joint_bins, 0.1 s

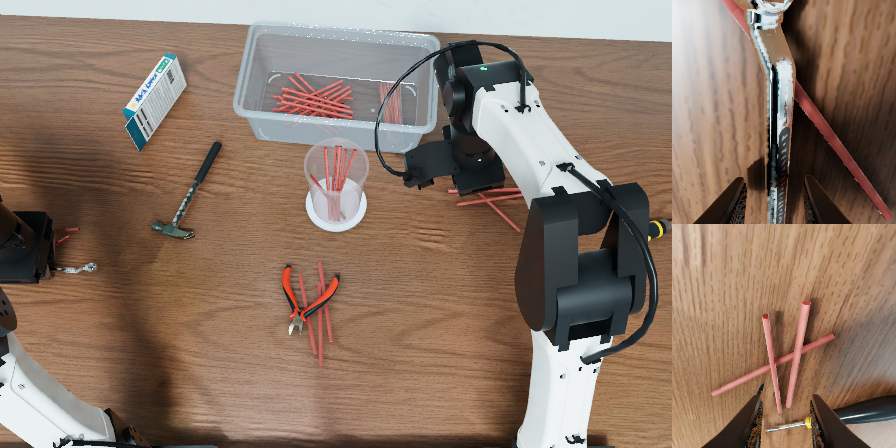R joints 13 126 103 -66 13 -89, 429 -194 78, 8 -21 -97, 98 19 4, 25. L joints 32 116 73 -49 -1 -57, 284 449 16, -2 -1 -100, 100 3 -2, 27. Camera 1 -2 858, 40 1 -91, 4 -100 0

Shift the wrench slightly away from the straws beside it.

128 128 124 128 127 128 61 128 128 128 128 128 128 71
